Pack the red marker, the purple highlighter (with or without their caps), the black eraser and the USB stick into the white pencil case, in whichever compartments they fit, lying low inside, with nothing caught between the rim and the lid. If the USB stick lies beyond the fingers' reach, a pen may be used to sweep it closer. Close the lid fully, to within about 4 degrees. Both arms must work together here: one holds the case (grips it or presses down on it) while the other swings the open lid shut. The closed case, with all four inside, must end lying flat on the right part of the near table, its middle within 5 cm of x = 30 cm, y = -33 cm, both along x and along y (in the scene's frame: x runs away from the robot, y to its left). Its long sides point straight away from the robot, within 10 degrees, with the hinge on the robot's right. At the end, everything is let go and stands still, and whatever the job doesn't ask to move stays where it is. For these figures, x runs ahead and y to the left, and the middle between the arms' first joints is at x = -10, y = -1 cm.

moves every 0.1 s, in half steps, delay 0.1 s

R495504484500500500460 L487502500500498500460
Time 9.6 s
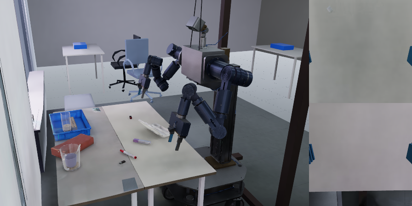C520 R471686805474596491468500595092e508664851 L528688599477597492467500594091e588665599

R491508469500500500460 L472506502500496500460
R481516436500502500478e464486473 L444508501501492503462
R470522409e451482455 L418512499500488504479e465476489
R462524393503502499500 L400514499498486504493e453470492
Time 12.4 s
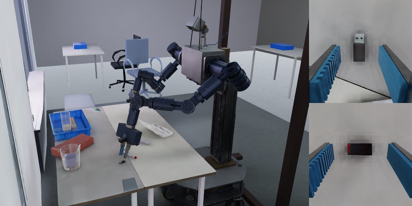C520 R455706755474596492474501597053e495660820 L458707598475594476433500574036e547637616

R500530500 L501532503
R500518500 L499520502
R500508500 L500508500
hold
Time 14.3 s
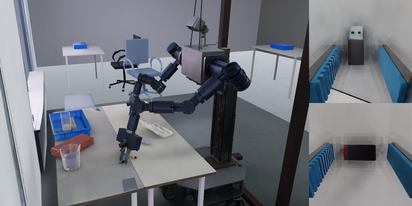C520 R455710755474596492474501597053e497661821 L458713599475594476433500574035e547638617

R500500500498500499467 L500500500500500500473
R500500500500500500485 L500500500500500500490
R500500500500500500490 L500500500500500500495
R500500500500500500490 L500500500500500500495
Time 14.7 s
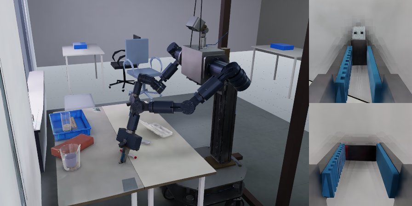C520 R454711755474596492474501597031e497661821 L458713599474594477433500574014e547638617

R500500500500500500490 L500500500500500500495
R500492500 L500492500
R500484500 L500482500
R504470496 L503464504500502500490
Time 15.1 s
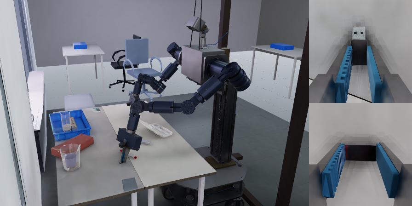C520 R455710756475596492474501597030e497661820 L458711599475594476433501574014e548639617

R508458493 L505450507500504500490
R525458477500494500490 L523448525500518500504
R541466463500490500490 L539450542500530500500
R562478444500486500490 L562462563501542498490
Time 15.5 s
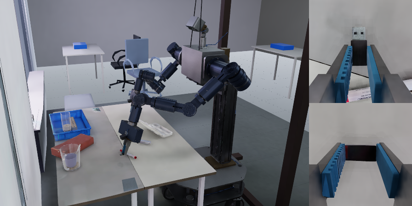C520 R460701752475596491471501596030e496659815 L462699604471594480443500582014e552643614

R577488431500484500490 L571462581500552500490
R584494426500482500490 L576466585500556500504
R589494422498480499490 L582470586501558498500
R588494423498482499490 L577466586500556500490
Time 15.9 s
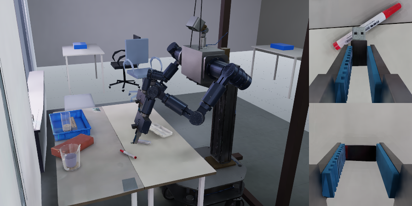C520 R477699736477596488458502591030e500659803 L479691623466594493482501598014e561653610

R585496424500482500490 L578468584500556500490
R584496426500482500490 L579468587501558498504
R584494426500484500490 L579468587500558500500
R569494439500486500490 L578472589500558500490
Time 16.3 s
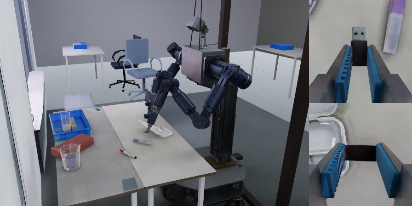C520 R496698720479597485447501585030e506658791 L495684642466594509527501596014e565657609

R554496451500488500490 L579480587501558498490
R529498474500494500490 L577498583500556500504
R507498495 L576514581500554500500
L565542571500546500490
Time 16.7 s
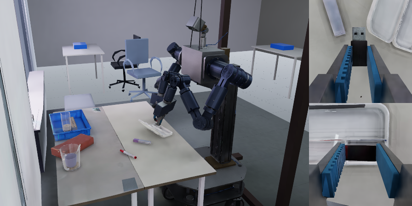C520 R504697713479596484442501582030e510656784 L512683661474594522565501576014e567659610

L553564558500538500490
L539566542501528498504
Re486492502 L528564530501520498500e548542529
Re486492502 L515536514500508500490e531532531
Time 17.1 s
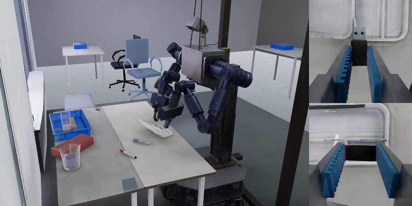C520 R504698713480597484443502582030e510656784 L522696671480594528582501558014e574665611

L506510505
L500500500500500500504
hold
L500500500500500500490
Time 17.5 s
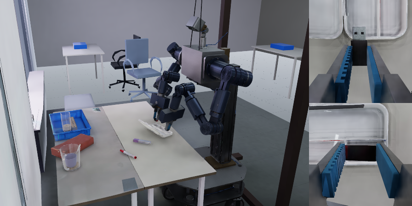C520 R503697713479597484443502582030e509656785 L522698671480594528582500558014e577668614

R499508502 L496504507
R498516504500498500490 L493508514500500500504
R497528505 L487518525e504516545
R497536505500498500490 L483524534500500500490e506520559
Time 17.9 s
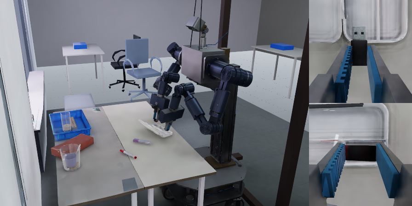C520 R503700713480596483442502581030e508657787 L520700674480594527582501558014e577669617

R500538504 L486532533
R501536503 L488536523500498500504
R499526502 L495534513e522518531
R500518500 L500534504500500500490e529520532
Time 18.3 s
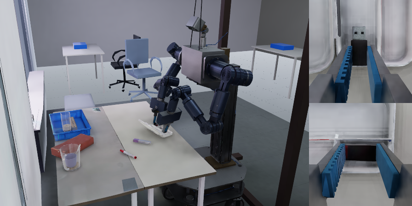C520 R503708714480596483441502581030e509659789 L518707679480594527581501558014e579672624

R500508500 L502528501
L499518502500500500504
L500508500
L500502500500500500490e507506517
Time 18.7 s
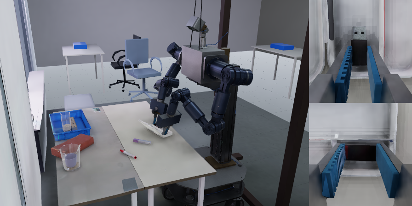C520 R503709714480596483441502581030e509660790 L518711680480594527581501558014e583674627

Le505504516
L501500503500500500504
hold
L500500500500500500490
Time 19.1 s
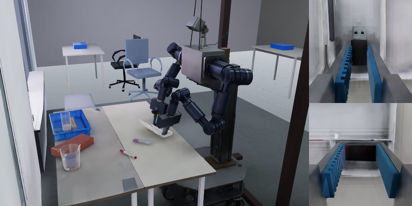C520 R503709714480596483441502581030e509660790 L518711680479594527582501558014e584675629

hold
L500500500500500500504
R500500500500500500514 L500500500500500500514
R500498500502498501506 L500498500500500500505
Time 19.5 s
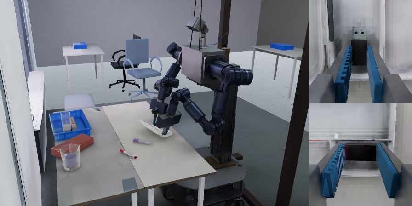C520 R503709714480596483441502581039e509659790 L518711680479594527582501558023e584675629

R500496500 L500494500500500500495
R500494500 L500492500e506504528
R500476500 L500478500e499502538
R499462502 L500462500
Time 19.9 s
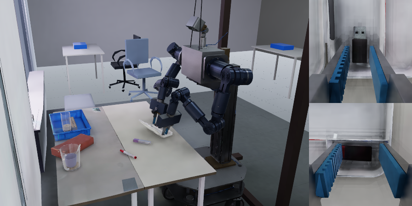C520 R503707715479597484441500581037e508659790 L519709680480594527582501558019e582674632

R487456516 L491438495501496498500
R476454530499500502500 L484420492501492498500
R457468554498500504500 L469410482503486499500
R442482574 L459406475503480499500
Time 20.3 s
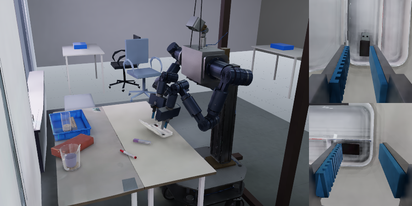C520 R498698721478596483440501580037e505658793 L515694677479594526577499563019e574670637

R446492571498500504500 L440424463503472499500
R454496560 L427444454504466497500
R475498532 L415476446506460496500e456462467
R493500510 L405500439506454496500e466468456
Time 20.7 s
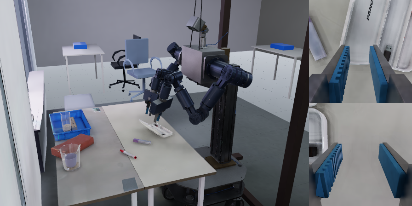C520 R488697733476595482441501581037e500660803 L499682668475594524558495581019e563661637

L412524440504458497500
L418540445505460498500
L437546457505468498500
L452546467504476500500
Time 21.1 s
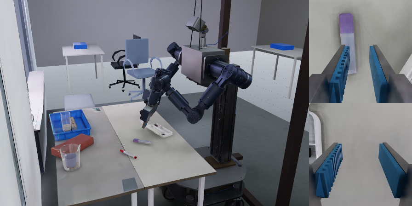C520 R488697733476595482441501581037e500660805 L483690657471594519532491594019e559658632

L475524483502488501500
L493504496
hold
hold
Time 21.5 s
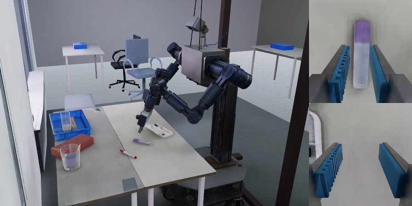C520 R488697733476595482441501581037e500660805 L479693654470593518527490596019e560658632

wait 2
L502508501500500500527
L503514504500500500527
L507528508501502498510
L509540509501504498500
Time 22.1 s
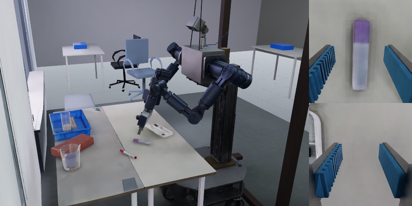C520 R488697733476596482441501581037e500660805 L480696655470593519527490596046e561660632

L509550509
L507554508500502500500
L506546505
L504538502
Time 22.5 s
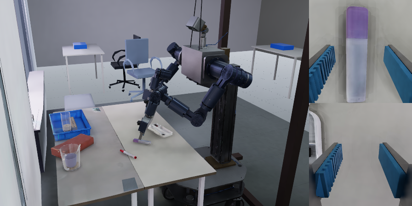C520 R488697733476596482441501581037e500660805 L481706657470593520529489595046e565663632

L503526499
L500516500
L500508500
hold
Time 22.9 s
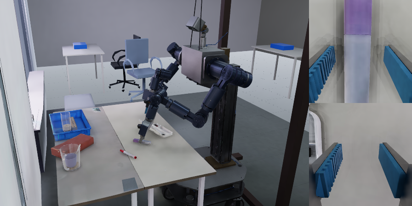C520 R488697733476596482441501581037e500660805 L481710657470593520529489595046e567664632

hold
hold
hold
L500500500500502500467
L500500500500502500467
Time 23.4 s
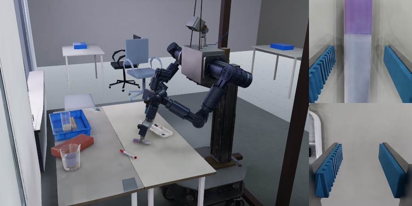C520 R488697733476596482441501581037e500660805 L481710657470594519530490595028e567665632

L500498500500500500485
L500500500500500500490
L500500500500500500490
L500500500500500500490
L500490500
L500480500
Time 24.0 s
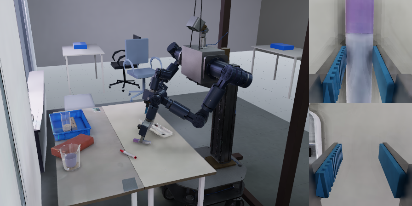C520 R488697733476596482441501581037e500660805 L481710656471594519530490595024e566664632

L501458503
L504438504500502500490
L512420515497508501490
L523406525497512501490
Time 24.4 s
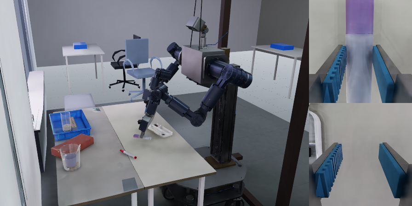C520 R488697733476596482441501581036e500660805 L483697657471594519532491594024e563661633

L537408541497518501490
L547416553496524503490
L559456566496530503490
L569492573495534502490e507510499
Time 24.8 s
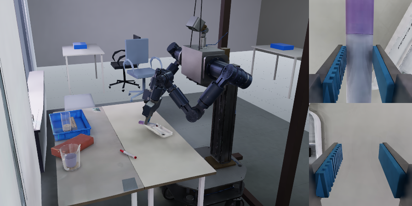C520 R488697733476596482441501581036e500660805 L492681668472594522548494588024e560659636

L575530578495536502490e525526490
L575556578496538504490
L576568576496536504490
L572570575496534503490
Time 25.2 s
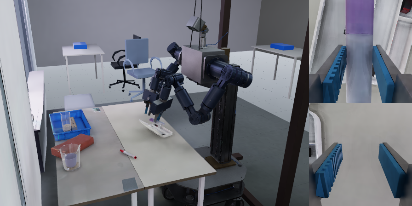C520 R488697733476596482441501581036e500660805 L509691686477594525571498571024e566665637

L561560562496528503490
L549546549496522503490e548530533
L525524526499512502490e533520532
L507508508
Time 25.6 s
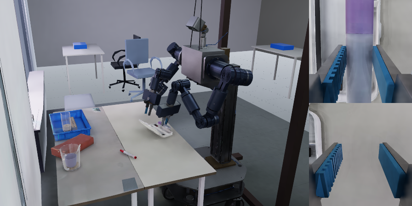C520 R488697733476596482441501581036e500660805 L519700696480594527582501558024e574670640

hold
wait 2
L501506498
L502514496
L502524496e526514520
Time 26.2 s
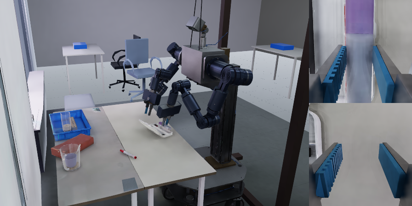C520 R488697733476596482441501581036e500660805 L519701696479594527582501558024e577672642

L502530496e534516526
L504526500
L501520498
L500510500e511504514
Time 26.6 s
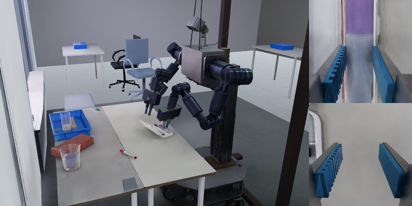C520 R488697733476596482441501581036e500660805 L519707696479594527582501558024e581674644

Le509502518
hold
hold
hold
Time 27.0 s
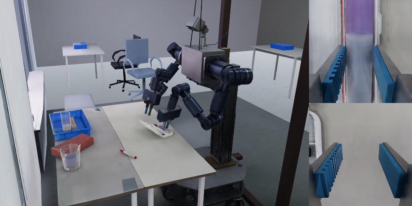C520 R488697733476596482441501581036e500660805 L519707695479594527582501558024e582674645

L500500500501500498514
L500498500501500498513
L500496500
L500494500e507500526
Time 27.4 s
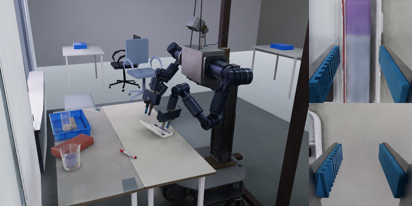C520 R488697733476596482441501581036e500660805 L519707695480594527581501558037e582674646

L497478496e500496531
L496464494
L483444480500498500500
L474430467498496499500
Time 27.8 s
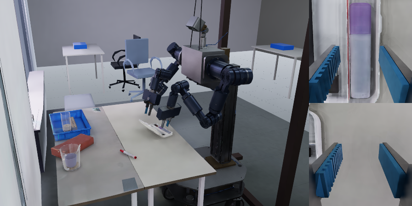C520 R488697733476596482441501581036e500660805 L517700693480594526581501558037e578671649

L463424450498496499500
L453424438499496497500
L444438429499494497500e428452443
L439454425498492499500e435454420
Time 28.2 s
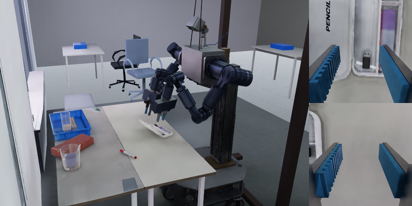C520 R488697733476596482441501581036e500660805 L508685680480595525579500562037e566664646

L434476413498494499500
L431494409498494499500
L432508408499492497500
L432514408499492497500e480466429
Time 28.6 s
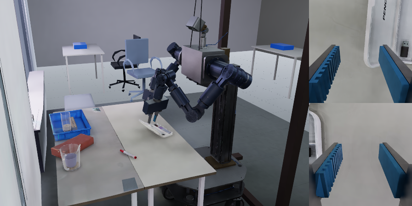C520 R488697733476596482441501581036e500660805 L493683661480595522575500566037e557655631

L432520408497490496500e481464432
L431522407498492499500
L434526409499492497500
L431522409499490497500
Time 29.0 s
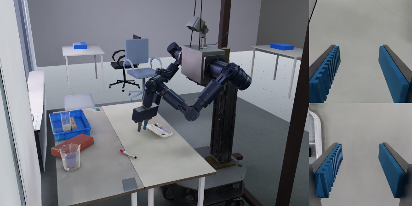C520 R488697733476596482441501581036e500660805 L479689641481596519571500570037e553647620

L433520415498492499500
L437520417499492497500
L446514430501494498500
L455508443500494500500
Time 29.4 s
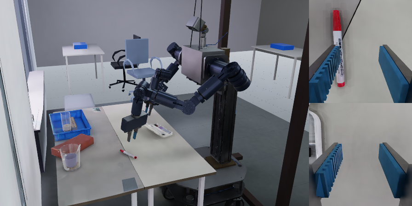C520 R488697733476596482441501581036e500660805 L465694622482597517568500574037e547635614

L476502472
L493496496
L500498504
L500498504
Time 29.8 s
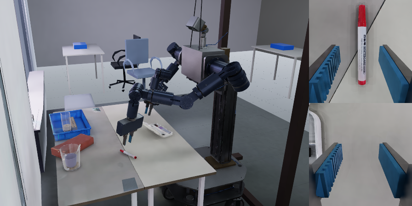C520 R488697733476596482441501581036e500660805 L463694618481597516566500575037e545629612

hold
hold
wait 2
L502508501
L502516501
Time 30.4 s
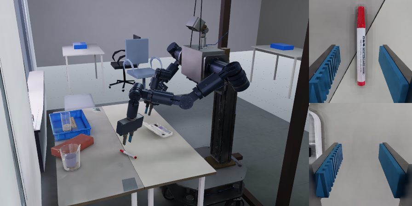C520 R488697733476596482441501581036e500660805 L463694618481597516566500575037e545630613

L504532500
L504544500
L504554500
L504556500
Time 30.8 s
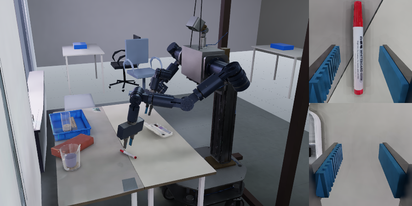C520 R488697733476596482441501581036e500660805 L463703619481597517566500575037e546632613

L504548500
L503538499
L500526500
L500516500
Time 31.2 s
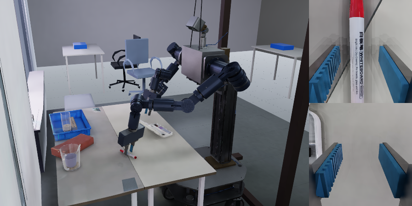C520 R488697733476596482441501581036e500660805 L464712618481597517566499575037e547635614

L500506500
hold
hold
hold
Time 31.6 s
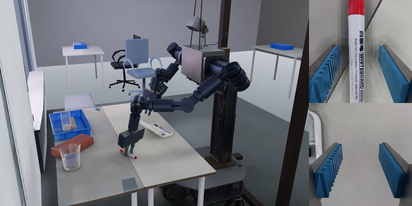C520 R488697733476596482441501581036e500660805 L464712618481597517566499575037e547635614

L500500500499500502469
L500500500499500502469
L500502500500500500488
L500500500500500500494
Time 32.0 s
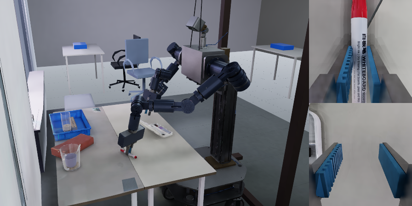C520 R488697733476596482441501581036e500660805 L463712619481597517566500575013e547636614

L500500500500500500494
L500500500500500500494
L500490500
L500484500
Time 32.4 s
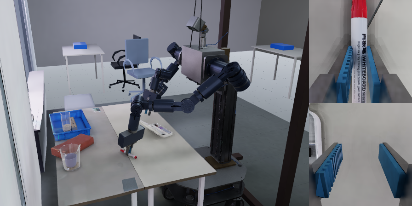C520 R488697733476596482441501581036e500660805 L464712619481597517566500575013e547635614

L503468504
L504452509
L515450528500502500490
L525450548500504500490
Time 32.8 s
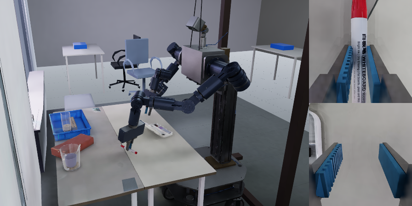C520 R488697733476596482441501581036e500660805 L465702622480597517566500575013e548638614

L536456574500508500490
L548462591500510500490
L552466598500508500490
L553468599500508500490
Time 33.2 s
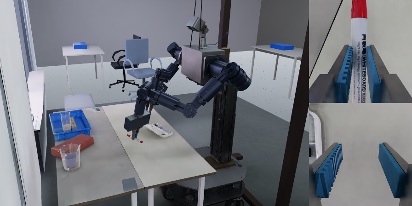C520 R488697733476596482441501581036e500660805 L474693640481597518570500571013e551645620

L554466601500510500490
L552466600500510500490
L551464599500510500490
L551468599500508500490
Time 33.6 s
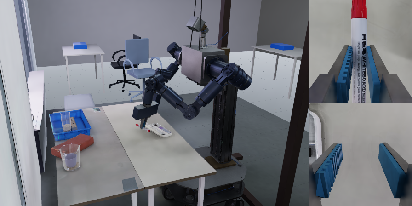C520 R488697733476596482441501581036e500660805 L486686662483597519575501566013e553650631

L552474602500508500490
L553480603500510500490e497500537
L550504597500510500490e504506522
L544526587500508500490
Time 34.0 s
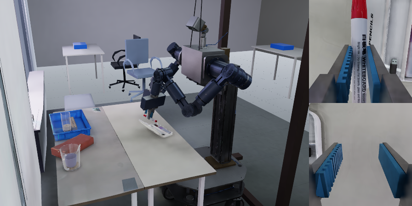C520 R488697733476596482441501581036e500660805 L497682683483597520579501561013e554653640

L537552573500506500490
L529574557500506500490
L522574540
L517566529
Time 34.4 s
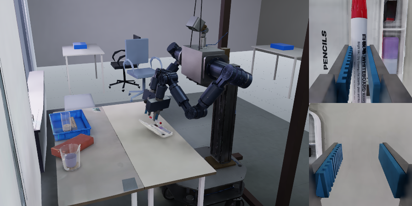C520 R488697733476596482441501581036e500660805 L503695697484596521581501558013e559658644

L508536515
L504508502
hold
hold
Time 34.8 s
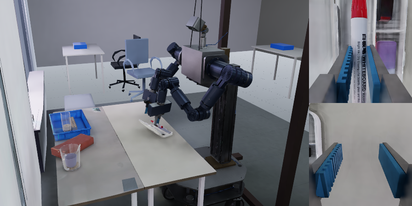C520 R488697733476596482441501581036e500660805 L505700699484597521581501558013e562661645

hold
L497508501
L495514502
L495524502498502499490
L496534503
